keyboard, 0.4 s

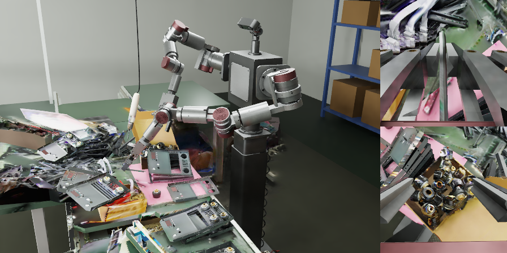R -161 703 1865, -30 86 -41, -81 0 59, 83. L -308 801 1635, -54 80 25, 30 -9 95, 10. Camera 880, 0 34 94, 100 0 0

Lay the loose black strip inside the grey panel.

L> d16 r5 s19 k2 e4 j1 x10
